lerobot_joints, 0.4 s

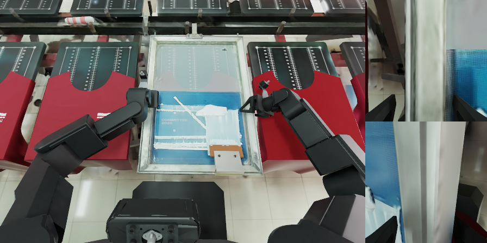R joints -35 49 46 -75 -97 -7 68, 449 -302 6, 7 57 -82, -2 -82 -57, 55. L joints 44 -23 -66 91 45 57 -71, 495 120 17, 40 0 -92, -1 -100 0, 58. Camera 127 -28 711, 36 0 -93, 0 -100 0
{"right_j1.pos": -35.3, "right_j2.pos": 49.1, "right_j3.pos": 46.3, "right_j4.pos": -74.9, "right_j5.pos": -96.5, "right_j6.pos": -7.1, "right_j7.pos": 68.3, "right_grip.pos": 55, "left_j1.pos": 43.7, "left_j2.pos": -22.9, "left_j3.pos": -65.6, "left_j4.pos": 90.7, "left_j5.pos": 44.6, "left_j6.pos": 57.5, "left_j7.pos": -70.7, "left_grip.pos": 58}

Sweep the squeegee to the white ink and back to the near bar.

{"right_j1.pos": -32.3, "right_j2.pos": 59.3, "right_j3.pos": 44.3, "right_j4.pos": -94.7, "right_j5.pos": -94.8, "right_j6.pos": -16.4, "right_j7.pos": 60.2, "right_grip.pos": 55, "left_j1.pos": 48.8, "left_j2.pos": -25.2, "left_j3.pos": -67.0, "left_j4.pos": 96.2, "left_j5.pos": 43.6, "left_j6.pos": 60.2, "left_j7.pos": -77.4, "left_grip.pos": 60}
